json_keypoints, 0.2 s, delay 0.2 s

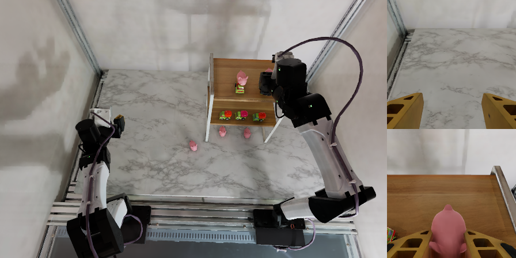R 397 -203 405, 88 0 -48, 0 -100 0, 22. L 336 369 212, 93 -2 -36, -2 -100 0, 49. Camera -127 47 978, 48 0 -88, 3 -100 2
{"right": {"points": [292.0, -202.9, 462.9, 397.0, -181.8, 405.0, 397.1, -223.4, 404.9]}, "left": {"points": [223.9, 371.5, 254.9, 335.0, 333.9, 211.9, 336.6, 403.4, 211.7]}}

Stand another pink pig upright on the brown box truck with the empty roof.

{"right": {"points": [292.8, -202.9, 449.5, 397.7, -183.2, 391.5, 397.8, -221.8, 391.5]}, "left": {"points": [224.0, 371.5, 255.0, 335.0, 333.3, 212.0, 336.8, 403.7, 211.7]}}
